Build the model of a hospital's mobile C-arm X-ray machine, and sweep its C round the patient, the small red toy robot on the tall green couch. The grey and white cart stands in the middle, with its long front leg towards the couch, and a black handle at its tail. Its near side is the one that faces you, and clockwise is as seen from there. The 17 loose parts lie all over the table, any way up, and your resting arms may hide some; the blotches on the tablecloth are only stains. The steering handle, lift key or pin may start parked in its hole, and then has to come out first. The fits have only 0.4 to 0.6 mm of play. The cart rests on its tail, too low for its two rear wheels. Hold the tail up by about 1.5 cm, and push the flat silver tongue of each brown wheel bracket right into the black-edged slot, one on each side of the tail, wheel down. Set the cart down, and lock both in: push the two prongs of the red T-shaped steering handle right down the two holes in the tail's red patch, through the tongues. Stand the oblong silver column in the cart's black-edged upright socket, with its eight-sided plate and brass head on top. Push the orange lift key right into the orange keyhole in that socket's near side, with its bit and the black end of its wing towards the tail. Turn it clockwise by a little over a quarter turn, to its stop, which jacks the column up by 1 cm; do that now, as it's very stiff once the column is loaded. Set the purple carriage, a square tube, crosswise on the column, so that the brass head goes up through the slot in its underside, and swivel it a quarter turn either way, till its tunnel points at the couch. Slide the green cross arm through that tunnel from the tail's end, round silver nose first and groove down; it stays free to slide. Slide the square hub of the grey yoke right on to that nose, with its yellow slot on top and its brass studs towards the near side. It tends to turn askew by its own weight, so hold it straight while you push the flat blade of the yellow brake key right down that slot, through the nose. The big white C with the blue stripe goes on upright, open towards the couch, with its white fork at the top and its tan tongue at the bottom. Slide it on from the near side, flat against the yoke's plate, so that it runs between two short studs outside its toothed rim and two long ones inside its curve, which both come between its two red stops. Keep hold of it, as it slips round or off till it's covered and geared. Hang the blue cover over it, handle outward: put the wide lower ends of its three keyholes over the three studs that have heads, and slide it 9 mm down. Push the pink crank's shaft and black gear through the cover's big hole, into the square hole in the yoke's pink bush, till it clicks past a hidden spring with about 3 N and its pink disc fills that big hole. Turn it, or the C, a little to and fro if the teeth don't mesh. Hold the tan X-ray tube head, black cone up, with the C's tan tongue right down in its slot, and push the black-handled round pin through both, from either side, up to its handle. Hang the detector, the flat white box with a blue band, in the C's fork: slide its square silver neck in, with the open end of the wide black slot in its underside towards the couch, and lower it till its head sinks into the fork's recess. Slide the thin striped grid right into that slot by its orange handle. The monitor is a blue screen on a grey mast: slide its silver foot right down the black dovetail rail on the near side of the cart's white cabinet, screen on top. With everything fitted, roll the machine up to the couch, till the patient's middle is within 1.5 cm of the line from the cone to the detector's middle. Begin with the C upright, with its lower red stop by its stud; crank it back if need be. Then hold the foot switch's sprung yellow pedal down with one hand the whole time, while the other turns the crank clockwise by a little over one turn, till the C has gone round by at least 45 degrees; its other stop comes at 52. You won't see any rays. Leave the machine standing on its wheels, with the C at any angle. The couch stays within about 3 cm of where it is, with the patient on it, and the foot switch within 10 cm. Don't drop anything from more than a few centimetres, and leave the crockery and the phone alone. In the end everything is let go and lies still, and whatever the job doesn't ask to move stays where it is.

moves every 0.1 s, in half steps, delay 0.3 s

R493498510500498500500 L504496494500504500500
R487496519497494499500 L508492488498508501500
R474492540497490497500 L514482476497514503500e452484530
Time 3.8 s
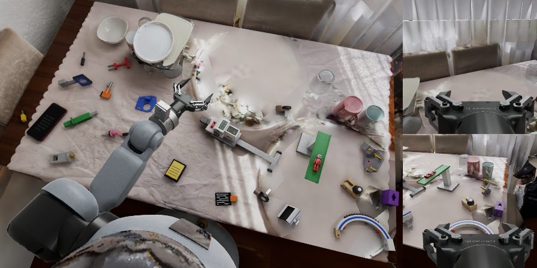C570 R645710230497557582600503502102e566658134 L499708376558527577580501440102e404701244

R464488558496486495500 L518472468497520503500e440478538
R468492547497486497500e524474500 L514478472499516503500
R469492549497486497500e531470501 L516482471496516502500
R462500552493486499500 L520484462495520504500
R454498564495482498500 L520478462497522503500e453476541
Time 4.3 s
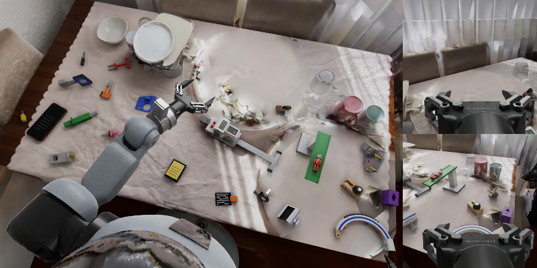C570 R639707240492559580600501510102e569656135 L502704370566529569572501430102e395697250

R471496543497488499500 L514484476498514501500e461478535
R473498543497488497500 L515492476499516503482
R466502552495486498500 L523496463495522504482
R457500565494482496500 L522496462495522504487
R471500543497488497500 L514496476499514503500e468476536
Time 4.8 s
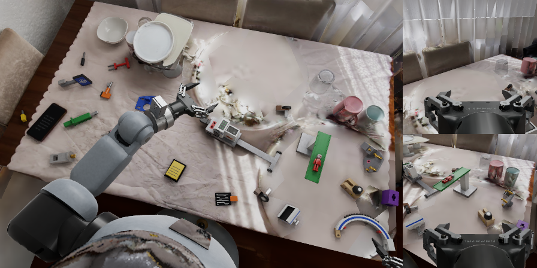C570 R632707250484562577598500520102e576652136 L506702363575533558561500421100e387693256

R469502544497488499500 L515500474497516503484e464470542
R465506555497488497500 L520502467497520503484
R459504564497484497500 L522506462495522504489
R469502542497488499500 L515508474496516502500e475472537
R472506541497488497500 L512508477497514503500e472466545
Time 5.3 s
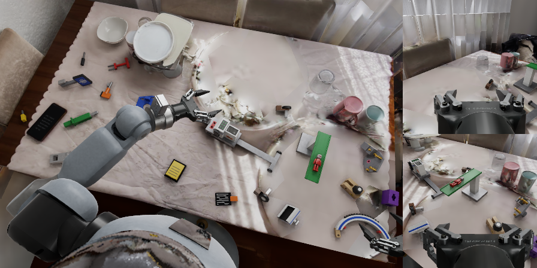C570 R623708264477566571595499532102e585648142 L512701354583537541545499411072e380687266

R466508552495486498500 L517514469496520506500
R458508563494482496500 L522512462495524504500
R472504541497488497500 L513510479496514502500
R472508536497488497500 L512510477496514502500e487472539
R466512550497486497500 L518512466497520503500e486466552
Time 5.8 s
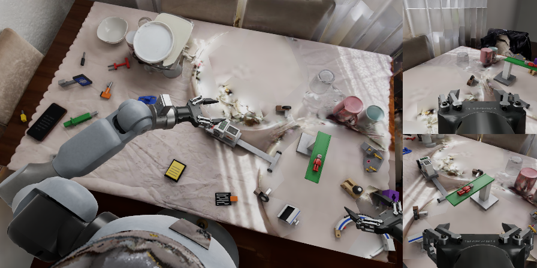C570 R615710278470569566590498543102e596640150 L517703345588541524528497404069e375681276

R462512556493482494500 L519516465498522505500
R479508540494488496500e564296638 L514514476497514503500
R469502558499488498500e567264669 L513514479497514503500
R472506561496486495500e567242695 L517518469495520504500e504480544
R469512568493482494500e561242720 L519520465495522504500e509478551
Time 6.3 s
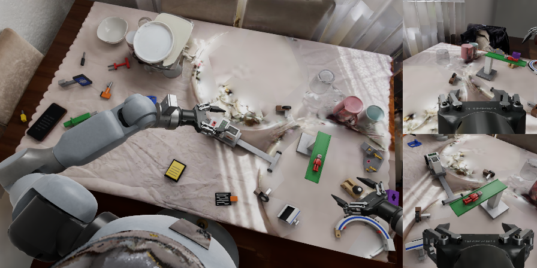C570 R607712286465572560585499552102e606632161 L520705338590543511514495401069e374676285

R475508562495484494500e552246711 L511516480497514503500
R470510570494482492500e546242731 L514516476496514502477
R468512576491480491500e536244747 L518520468495520504477
R466516581491478489500e526252760 L521524464495522504484e525496541
R486512561490482487500e512266733 L513516479497514503500e514490531
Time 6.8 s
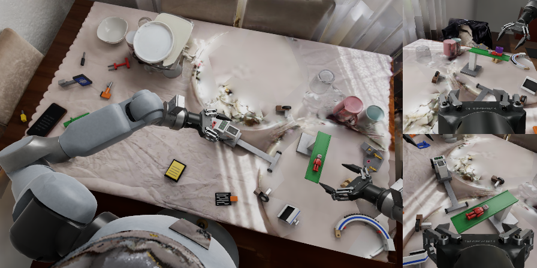C570 R599714298459572556580500560102e612627176 L525709329589546494497491400063e377674294

R502516554487482482500e497288725 L510520478497514503488
R524516555488484477500e482322710 L517524469495520504488
R538516560489486474500e470372682 L521528464495522504492
R537508543493490479500e475436605 L513518481496514502500
R496514539494490492500 L513522479496514502500
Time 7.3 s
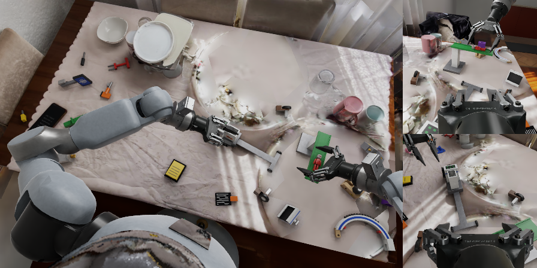C570 R584719312449573546570504571102e617612204 L529714320585548476480487403038e383674301

R473524543494488496500 L517530470497520503500e535500530
R461524559494484496500 L522532462495522504500e544502535
R476516539497490499500 L513522479497514503500
R479520540497490499500 L513526479497514503500
R473528547495488498500 L517536470497520503500
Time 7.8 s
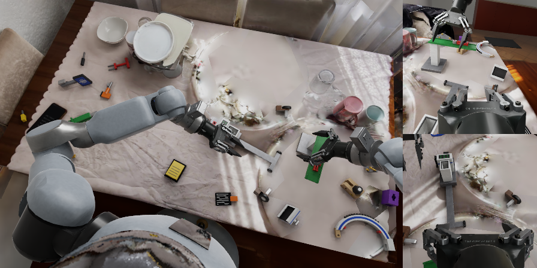C570 R584722324453580538563501577102e612600230 L533719313579548462466484408036e391676306

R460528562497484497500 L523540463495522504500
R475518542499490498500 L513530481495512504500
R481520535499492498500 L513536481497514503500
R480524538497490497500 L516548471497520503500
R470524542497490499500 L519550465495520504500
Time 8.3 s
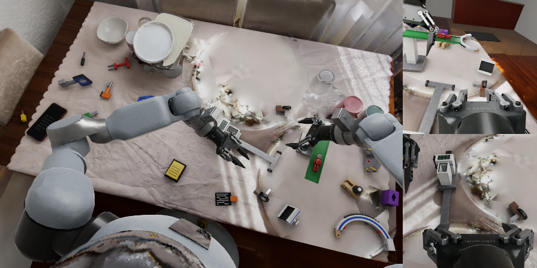C570 R577727335451582530554502584102e606606247 L537726305570549448451480415036e402679311

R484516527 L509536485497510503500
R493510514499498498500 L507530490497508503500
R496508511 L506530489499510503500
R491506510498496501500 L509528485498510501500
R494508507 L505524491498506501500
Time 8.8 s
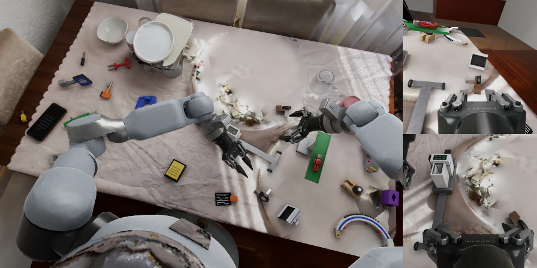C570 R573732343450583525549503587102e601611256 L541735298561549438441476423036e412681313

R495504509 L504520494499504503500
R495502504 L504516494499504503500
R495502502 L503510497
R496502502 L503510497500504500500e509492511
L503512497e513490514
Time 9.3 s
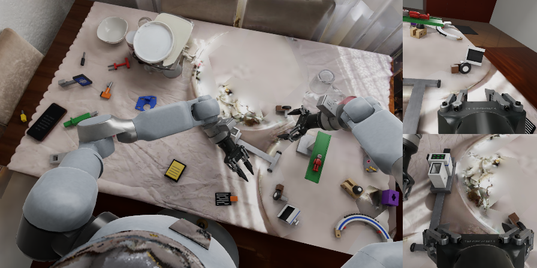C570 R572733345450583524548504588102e599613259 L542740295556549433436475427036e418683314

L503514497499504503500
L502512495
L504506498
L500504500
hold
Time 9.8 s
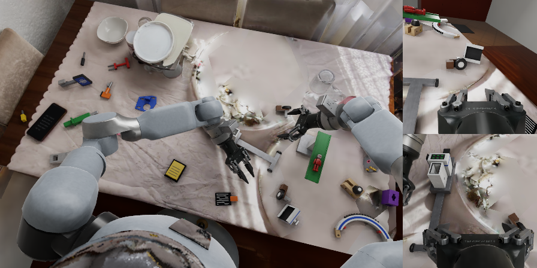C570 R572733345450583524548504588102e599613259 L543743293554548431434474430036e422682316

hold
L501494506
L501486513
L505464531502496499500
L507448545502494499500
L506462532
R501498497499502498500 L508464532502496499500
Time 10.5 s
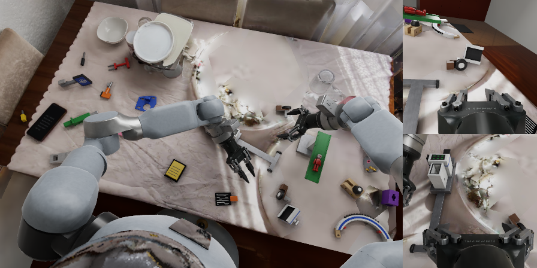C570 R571733345450583524548504588102e599613259 L544741296554549431434473429036e422680317

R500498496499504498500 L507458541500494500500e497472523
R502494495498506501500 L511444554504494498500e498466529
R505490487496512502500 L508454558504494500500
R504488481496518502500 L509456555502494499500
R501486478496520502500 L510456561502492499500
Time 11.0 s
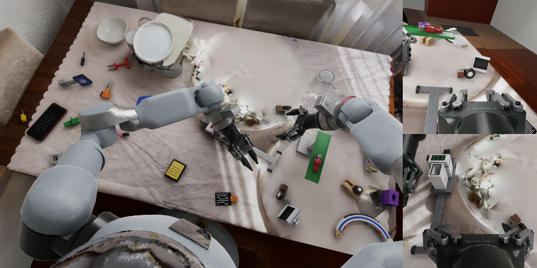C570 R570733344450583524550505587102e600612257 L546729307558550435438475426036e421676321

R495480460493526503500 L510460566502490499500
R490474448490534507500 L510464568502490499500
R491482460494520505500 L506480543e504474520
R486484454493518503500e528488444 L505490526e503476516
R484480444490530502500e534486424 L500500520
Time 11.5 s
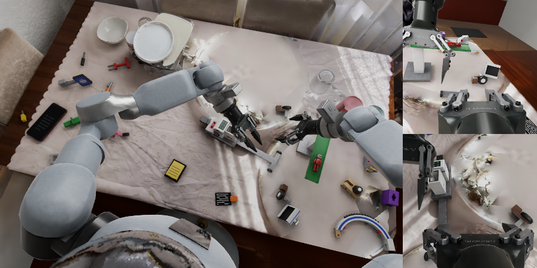C570 R570729338454583531568511573102e605607249 L548719321562550440442477422036e423670326

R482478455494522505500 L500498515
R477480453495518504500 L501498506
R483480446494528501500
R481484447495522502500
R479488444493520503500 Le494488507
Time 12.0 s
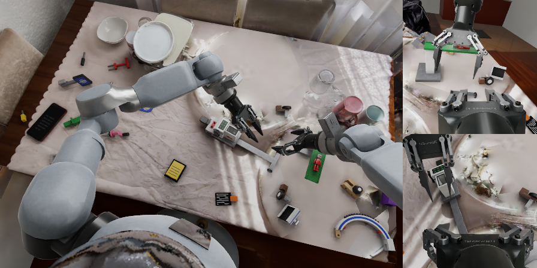C570 R567725327458584534580517557102e611603234 L549717326563551441443477421036e424666328

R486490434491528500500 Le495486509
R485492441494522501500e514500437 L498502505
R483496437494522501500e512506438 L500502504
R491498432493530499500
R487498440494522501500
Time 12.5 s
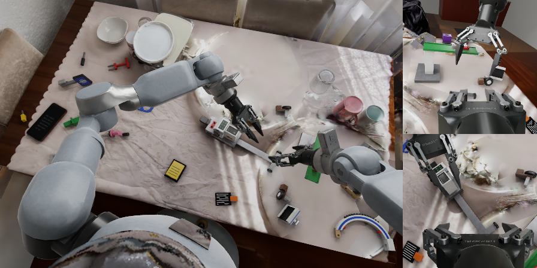C570 R563723312465586538591521536102e615601219 L549717325562550440443477421036e424665329

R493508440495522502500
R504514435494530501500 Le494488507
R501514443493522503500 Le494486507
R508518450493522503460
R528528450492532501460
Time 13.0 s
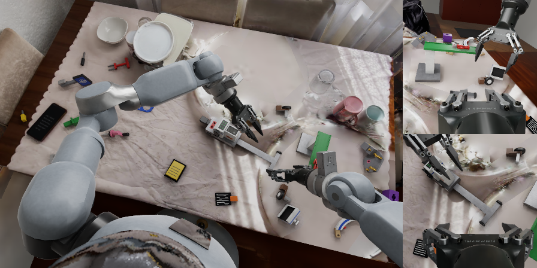C570 R563724298476588540597522510102e617604205 L549717325563550440443477421036e424665330

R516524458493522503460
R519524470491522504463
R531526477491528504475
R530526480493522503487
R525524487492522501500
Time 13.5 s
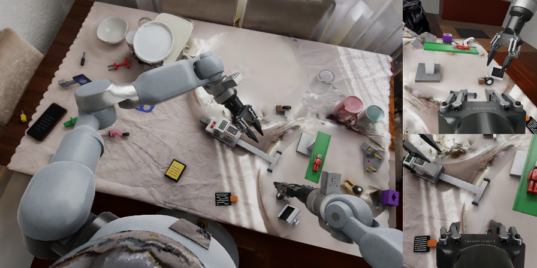C570 R567729288481590539596525488049e617607195 L549717325562550440443477421036e424663330

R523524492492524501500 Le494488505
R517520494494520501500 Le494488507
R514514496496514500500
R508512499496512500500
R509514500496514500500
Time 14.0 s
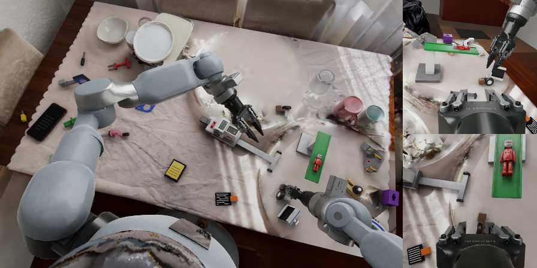C570 R573735285487592537591526467037e617609195 L549717326563550440443477421036e423662331

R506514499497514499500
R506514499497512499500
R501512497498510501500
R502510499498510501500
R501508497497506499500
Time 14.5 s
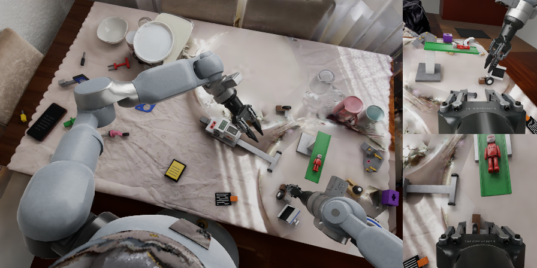C570 R575738285491593535586525455037e618610198 L549717326562550440443477421036e423662331

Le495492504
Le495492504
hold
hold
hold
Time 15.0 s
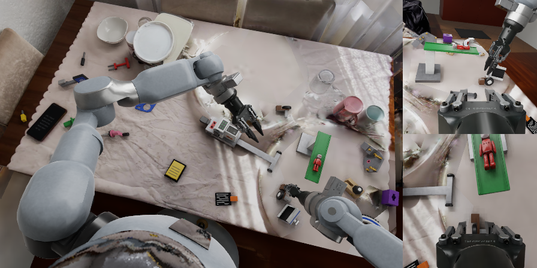C570 R575740285493593535584524451037e618611200 L549717326563550440443477421036e423661332

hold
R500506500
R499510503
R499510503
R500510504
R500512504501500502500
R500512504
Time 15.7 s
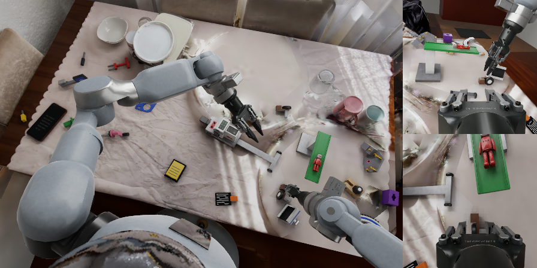C570 R575741285493594534584524451037e618611201 L549717326562550440443477421036e423661332

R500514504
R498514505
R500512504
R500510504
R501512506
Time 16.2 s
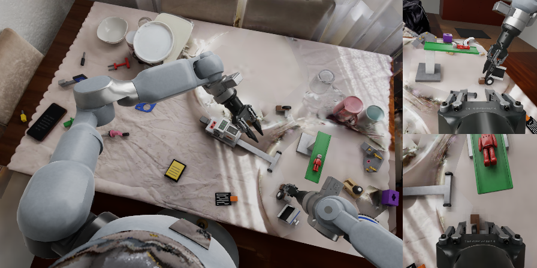C570 R575744286493593535584525451037e618613204 L549717326562550440443477421036e423661332

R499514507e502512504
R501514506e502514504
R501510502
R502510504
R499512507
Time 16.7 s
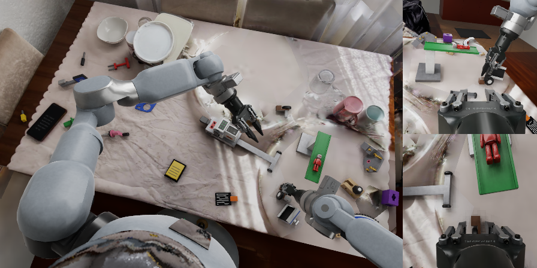C570 R574747287492593535584525451037e618615207 L549717326562550440443477421036e423661332

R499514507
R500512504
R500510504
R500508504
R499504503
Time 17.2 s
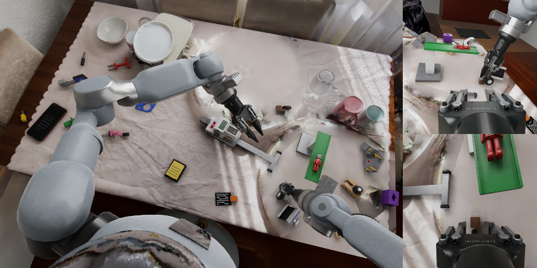C570 R574750288493594535584525451037e618616209 L549717326562550440443477421036e423661332

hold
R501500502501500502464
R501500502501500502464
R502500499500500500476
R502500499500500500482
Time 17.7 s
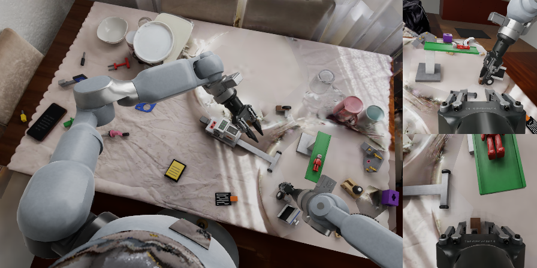C570 R574751289492593535584525451025e618617210 L549717326562550440443477421036e423661332

R502500499500500500482
R502500499500500500482
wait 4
R500494500
R500488500
R498472501502496499490
R495462502502494499490
R489462500500486500490
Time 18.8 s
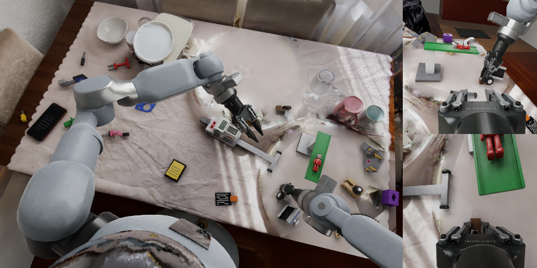C570 R574751289492593535584525451020e618616209 L549717326562550440443477421036e423661332

R482466499500476500490
R478474501502468499490
R476482500500464500490e500496496
R476490500500462500490e499498503
R476490506503462501490
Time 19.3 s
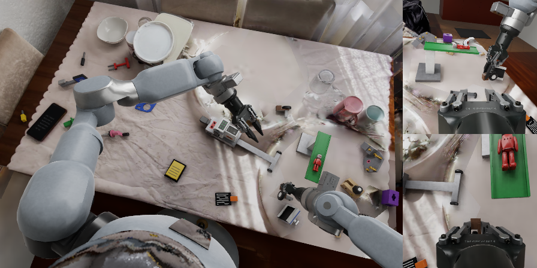C570 R571743289487593534590525464020e618613206 L549717326562550440443477421036e423661332

R476494500500462500490
R478494501499462498490
R476496500499462498490
R476496500500462500490
R478496499500462500490
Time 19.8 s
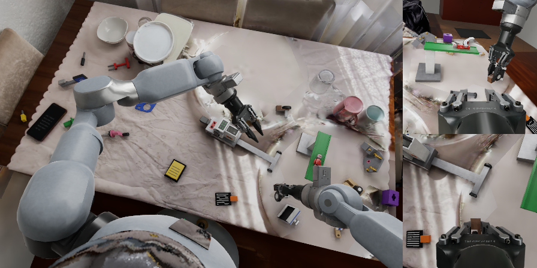C570 R564741288476593527597526497020e618611209 L549717326562550440443477421036e423661332

R480498500502462499490e487466560
R477498502502462499490e483460569
R479498498499460498490
R478500501499462498490
R478500501501462497490
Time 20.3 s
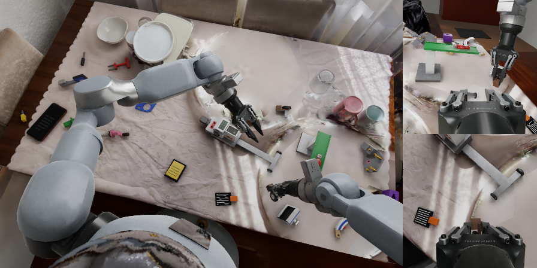C570 R557740287467593517590526534020e615606221 L549717326562550440443477421036e423661332

R478500499499462498490e472474565
R476500500500462500490e469472568
R481500502501460497490
R479502498499462498490
R476502500500462500490
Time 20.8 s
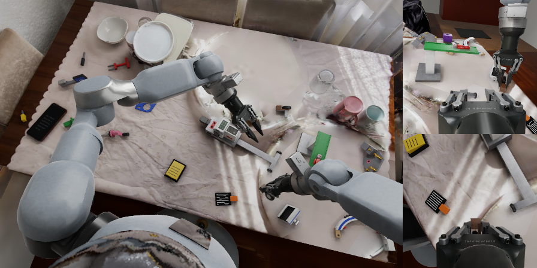C570 R550740287463593504573526564020e610601236 L549717326562550440443477421036e423661332

R477504502502460499490
R473508499500460500490
R471510498500462500490
R476516500500468500490
R480518500500474500490
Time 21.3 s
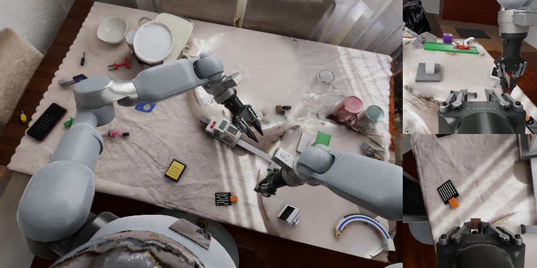C570 R545741286465593493549525583020e603598248 L549717326562550440443477421036e423661332

R489514500500484500490
R491512500500492500490e499516507
R496514500500494500490e502518504
R493514499
R496514500501496502490
